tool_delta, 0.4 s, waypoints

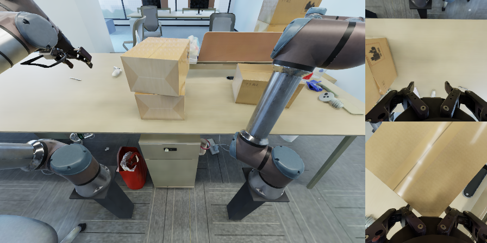R 660 379 861, 0 100 0, -49 0 87, 87. L -485 267 660, 1 89 46, -100 1 0, 88. Camera 514, 0 69 72, 100 0 0

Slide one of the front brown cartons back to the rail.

R530477498500501509501
